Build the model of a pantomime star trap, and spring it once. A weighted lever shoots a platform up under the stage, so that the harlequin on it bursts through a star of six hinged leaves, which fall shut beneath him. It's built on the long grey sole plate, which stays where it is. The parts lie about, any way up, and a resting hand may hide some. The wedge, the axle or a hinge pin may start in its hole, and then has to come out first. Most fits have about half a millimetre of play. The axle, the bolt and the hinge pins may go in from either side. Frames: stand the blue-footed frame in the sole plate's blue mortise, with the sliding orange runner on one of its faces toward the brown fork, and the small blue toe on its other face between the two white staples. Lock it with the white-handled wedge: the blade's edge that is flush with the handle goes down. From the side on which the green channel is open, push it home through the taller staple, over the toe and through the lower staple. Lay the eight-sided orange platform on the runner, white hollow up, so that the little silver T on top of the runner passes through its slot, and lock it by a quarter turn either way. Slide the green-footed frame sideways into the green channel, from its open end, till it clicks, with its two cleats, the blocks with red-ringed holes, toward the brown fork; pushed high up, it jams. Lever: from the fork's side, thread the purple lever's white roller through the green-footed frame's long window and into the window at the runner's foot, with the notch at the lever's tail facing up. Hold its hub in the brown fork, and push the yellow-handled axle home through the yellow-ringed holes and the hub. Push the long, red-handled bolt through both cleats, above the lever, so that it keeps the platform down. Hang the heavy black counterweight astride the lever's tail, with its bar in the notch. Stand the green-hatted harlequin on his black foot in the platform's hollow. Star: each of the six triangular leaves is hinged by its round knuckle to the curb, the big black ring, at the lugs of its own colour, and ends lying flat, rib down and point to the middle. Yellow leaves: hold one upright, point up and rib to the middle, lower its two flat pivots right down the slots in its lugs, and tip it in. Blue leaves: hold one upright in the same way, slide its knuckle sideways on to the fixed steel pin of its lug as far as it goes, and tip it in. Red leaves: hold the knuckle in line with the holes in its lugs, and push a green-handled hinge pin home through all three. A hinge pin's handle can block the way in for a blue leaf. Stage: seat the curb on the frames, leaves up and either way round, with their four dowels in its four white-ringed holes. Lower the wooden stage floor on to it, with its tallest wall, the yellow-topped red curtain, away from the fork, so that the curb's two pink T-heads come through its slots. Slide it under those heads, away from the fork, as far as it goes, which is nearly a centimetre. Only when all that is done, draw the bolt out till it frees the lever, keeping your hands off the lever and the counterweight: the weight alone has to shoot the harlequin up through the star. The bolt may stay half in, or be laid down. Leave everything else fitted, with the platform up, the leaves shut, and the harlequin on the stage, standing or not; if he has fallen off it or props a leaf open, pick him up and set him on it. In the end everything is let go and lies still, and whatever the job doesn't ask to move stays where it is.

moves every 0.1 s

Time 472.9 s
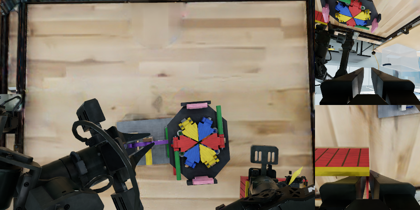C586 R556689215518598504508495600004 L493628243576557532459504591013

R496482491498520502497
R496482491499519502497
R495483492498520502497
R495483492498520503497
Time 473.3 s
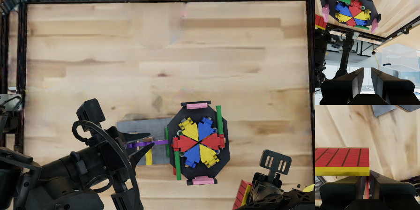C586 R555683212516599498531497595004 L493628243576557532459504591013

R495484492498520503497
R495484492498519503497
R494485493497520502497
R494484493497520502497
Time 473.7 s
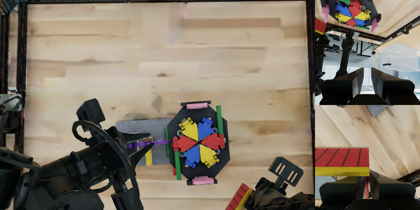C586 R552676208510599492559501581004 L493628243576557532459504591013

R493485493497520502497
R493485493498520502497
R493486493498520502497
R494486493497520502497
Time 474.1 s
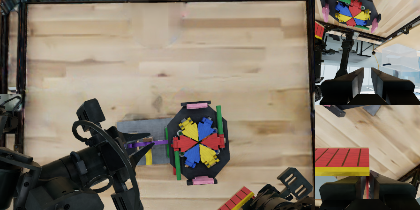C586 R550670205504599487579505561004 L493628243576557532459504591013

R494488495497520501497
R493488495498520501497
R493488495497520501497
R493488495497520501497
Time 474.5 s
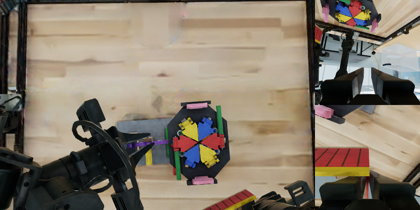C586 R547666203498599484593508537004 L493628243576557532459504591013

R493490497498520500497
R492490497497520500497
R493492498498520500497
R493493498498520500497
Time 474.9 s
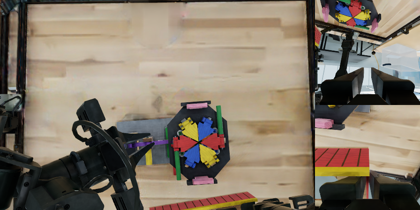C586 R544663202493598482599509513004 L493628243576557532459504591013

R492493499498520500497
R493494500498520500497
R493495501498520500497
R494496501498520499497
